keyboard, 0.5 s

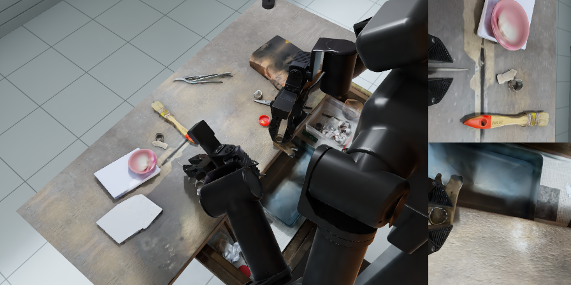R 192 994 673, -11 97 -22, -89 0 46, 22. L -70 993 577, -52 74 42, 63 -1 78, 18. Camera 1026, 0 83 55, 100 0 0

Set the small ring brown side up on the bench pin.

R> x10 L> a3 f9 w3
